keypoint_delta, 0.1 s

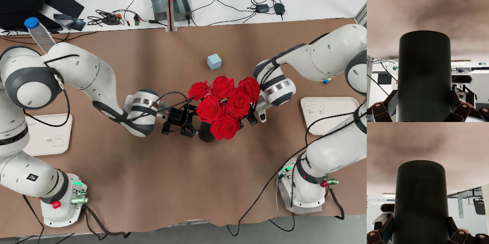R 139 939 455, -87 37 -33, 36 2 -93, 82. L 85 936 448, 94 32 -12, 13 0 99, 82. Camera 1085, -1 90 44, 100 1 0

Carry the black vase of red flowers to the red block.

R495518511502487474490484513 L519519513499494478503493517
